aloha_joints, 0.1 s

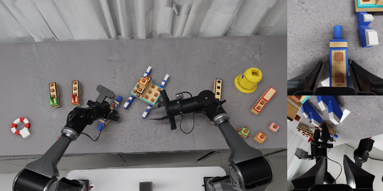R joints 15 88 -63 67 69 50, 265 -27 132, -4 87 -49, -88 -26 -40, 34. L joints -19 84 -54 -12 34 21, 333 155 19, 42 -26 -87, -53 -85 0, 49. Camera -6 -8 888, 42 1 -91, -2 -100 -2
[-0.324, 1.464, -0.935, -0.218, 0.598, 0.361, 0.49, 0.270, 1.536, -1.099, 1.161, 1.213, 0.866, 0.34]

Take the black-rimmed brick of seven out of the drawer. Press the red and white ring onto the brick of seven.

[-0.312, 1.387, -0.962, -0.209, 0.698, 0.348, 0.50, 0.224, 1.529, -1.156, 1.033, 1.230, 0.859, 0.49]
